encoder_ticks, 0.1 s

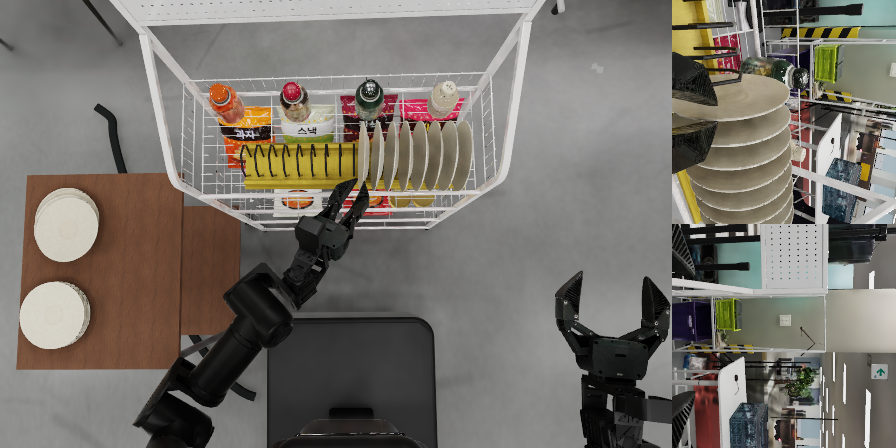R joints 85 -25 -43 -152 -48 -15 -10, 319 -410 365, 100 -10 -1, -10 -100 0, 94. L joints 1 20 -35 -116 35 30 20, 490 -23 124, 81 -45 -36, -41 -89 19, 14. Camera 313 -10 1097, 10 3 -99, -1 -100 -4
3014,1759,1558,323,1507,1877,1929,94,2055,2280,1653,729,2446,2391,2279,14

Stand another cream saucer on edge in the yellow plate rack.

3014,1759,1558,323,1507,1877,1929,94,2061,2302,1649,707,2462,2391,2295,15
